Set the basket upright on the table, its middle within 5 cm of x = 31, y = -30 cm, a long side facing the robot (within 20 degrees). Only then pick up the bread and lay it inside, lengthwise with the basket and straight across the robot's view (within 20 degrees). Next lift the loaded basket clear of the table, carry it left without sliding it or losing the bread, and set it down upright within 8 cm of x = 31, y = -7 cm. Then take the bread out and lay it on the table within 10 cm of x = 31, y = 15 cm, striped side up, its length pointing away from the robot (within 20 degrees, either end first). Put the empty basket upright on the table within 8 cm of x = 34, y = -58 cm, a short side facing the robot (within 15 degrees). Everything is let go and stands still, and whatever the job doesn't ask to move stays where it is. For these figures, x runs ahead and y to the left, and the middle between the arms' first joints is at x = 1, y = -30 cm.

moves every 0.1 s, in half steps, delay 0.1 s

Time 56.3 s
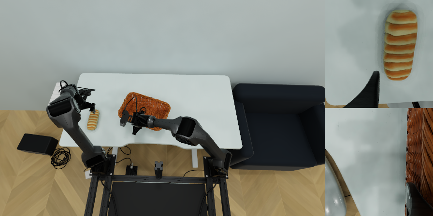C562 R468743348493596526530477593013 L386740366500600500600500497085

R583504528504538501490
R585506526502538500490
R585506526502538500490
R585508526502538500490
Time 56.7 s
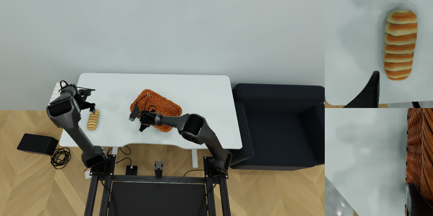C562 R482742351498596528550476583013 L386740366500600500600500497085

R586508524502536500490
R586508524502536498490
R587510524502536498490
R588510522502536498490
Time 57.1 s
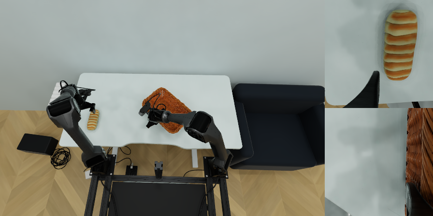C562 R497742356505596528569476569013 L386740366500600500600500497085

R590512523500536498490
R590512521500536498490
R590510521500536498490
R590510521500536498490
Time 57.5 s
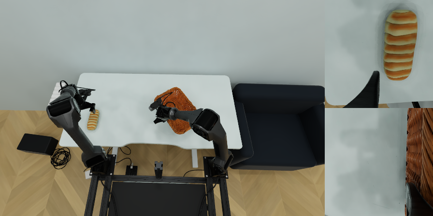C562 R511743360511596527582476552013 L386740366500600500600500497085

R590512521501534496490
R590512519501534496490
R591512517501536496490
R591514517500536498490
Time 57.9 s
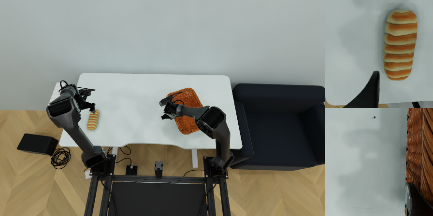C562 R523743363516596525590476537013 L386740366500600500600500497085

R591514517500536498490
R591522517499532496490
R587528514499530496490
R562526507499518496490
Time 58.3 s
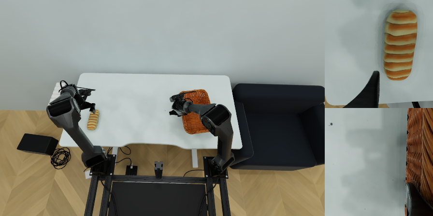C562 R538744367520596522596476515013 L386740366500600500600500497085

R548534501499514496490
R542542500497510495490
R541548498497510495490
R539546495495508495490
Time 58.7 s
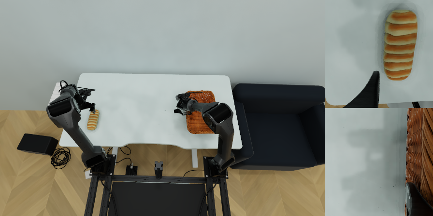C562 R545747370522595521597477505013 L386740366500600500600500497085

R529542492495506495490
R524540489495504495490
R520538489495502495490
R518538488495500493490
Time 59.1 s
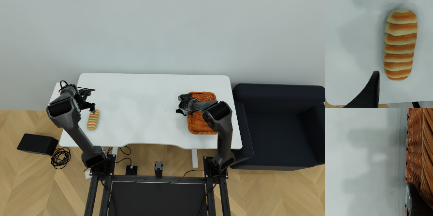C562 R547751371522595521597477502013 L386740366500600500600500497085

R518536486495500493490
R518536486495502495490
R518532486495502495490
R516528486493500495490
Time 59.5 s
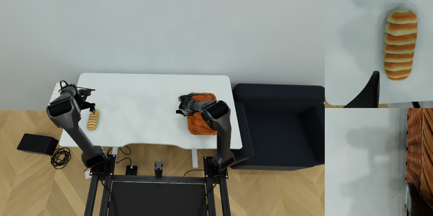C562 R548753371522595521597477501013 L386740366500600500600500497085

R514524484493500493490
R514520484493500493490
R514518486495500495490
R512518486495498495490
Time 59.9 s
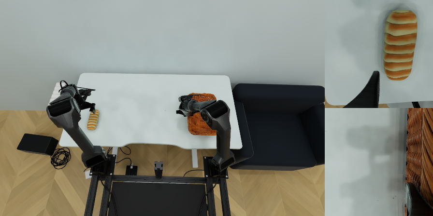C562 R549755371522595520597477501013 L386740366500600500600500497085

R512518486495500495490
R512516488495500495490
R510514489
R510512489
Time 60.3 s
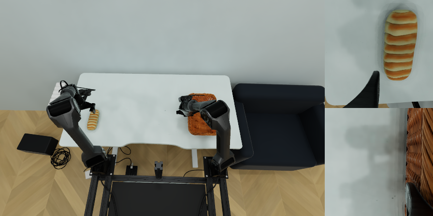C562 R549755371523595520597476501013 L386740366500600500600500497085

R508510489
R505508491
R505506493
R505506493
R505506493
R505504493498500500540
R503504492498500500540
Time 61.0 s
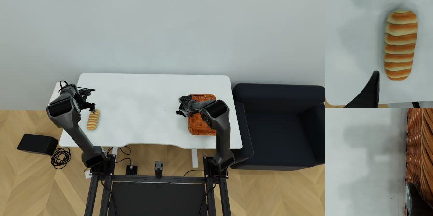C562 R550756370524595519597475502017 L386740366500600500600500497085

R500502498500500500532
R490490513504500503512
R490488515506500503500
R490488515
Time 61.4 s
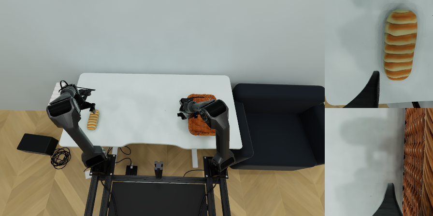C562 R551758367526595516596474502054 L386740366500600500600500497085

R492490511
R495492509
R487460506
R479430505
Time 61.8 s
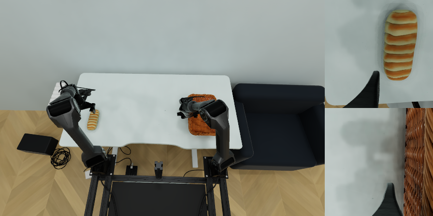C562 R551757369525595517597474501054 L386740366500600500600500497085

R471398502
R464384495
R467390491
R469400490
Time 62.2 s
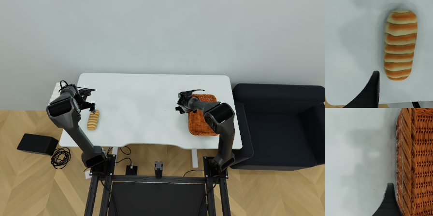C562 R547743371525595520597475500054 L386740366500600500600500497085

R481438489
R489472490
R495494491
R495500493
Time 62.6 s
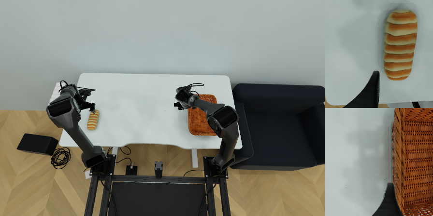C562 R544731371525595519597474500054 L386740366500600500600500497085

R495500493
R495500495
R497500495
hold
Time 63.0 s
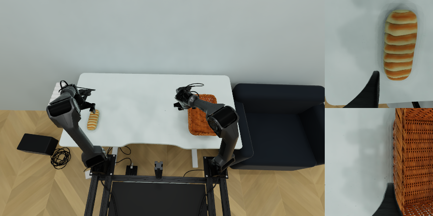C562 R543731370525595518597474501054 L386740366500600500600500497085

hold
hold
hold
hold
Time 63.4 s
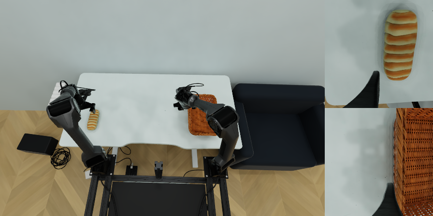C562 R543730370525595518597475501054 L386740366500600500600500497085

hold
hold
hold
hold
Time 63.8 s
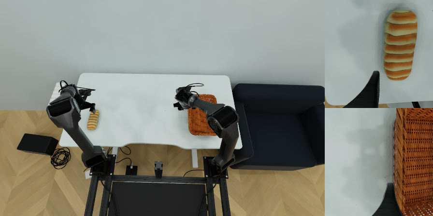C562 R543730370525595518597475501054 L386740366500600500600500497085

hold
hold
hold
hold
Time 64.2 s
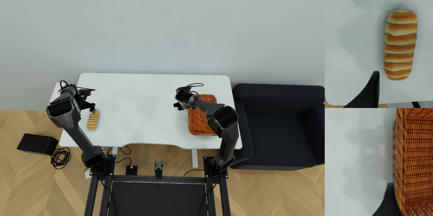C562 R543730370525595518597475501054 L386740366500600500600500497085

done
